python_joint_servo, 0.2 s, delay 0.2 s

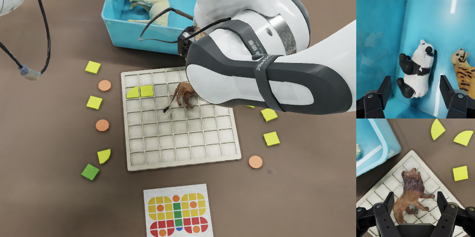R joints 23 20 14 -113 -9 137 76, 505 -22 52, 10 4 -99, -52 -85 -9, 72. L joints -8 56 -27 -65 32 145 50, 831 96 56, 46 -18 -87, -89 -11 -45, 69. Camera -2 1 860, 46 3 -89, 7 -100 0
right.servo_j([0.394, 0.341, 0.250, -1.964, -0.150, 2.385, 1.326])
right.gripper.move(0.072)
left.servo_j([-0.138, 0.971, -0.471, -1.131, 0.559, 2.535, 0.871])
left.gripper.move(0.069)

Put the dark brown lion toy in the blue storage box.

right.servo_j([0.432, 0.417, 0.217, -1.917, -0.213, 2.376, 1.373])
left.servo_j([-0.033, 0.617, -0.518, -1.524, 0.399, 2.455, 0.562])
left.gripper.move(0.068)
